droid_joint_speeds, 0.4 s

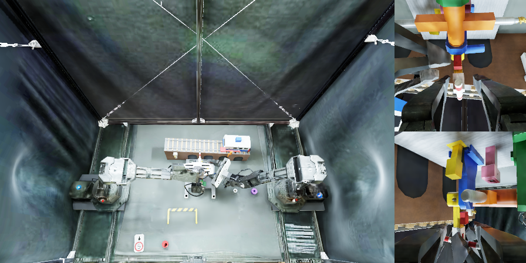R joints -3 5 50 -137 40 -25, 117 -38 126, 48 80 -36, -86 51 -1, 35. L joints 1 21 -7 33 72 81, 128 -4 144, 52 -8 -85, 3 100 -7, 29. Camera -228 7 1228, 44 0 -90, 0 -100 0

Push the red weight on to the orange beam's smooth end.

[0.00, 0.00, 0.00, 0.00, 0.00, 0.00, 0.43, -0.01, -0.01, 0.00, 0.00, 0.01, 0.00, 0.53]
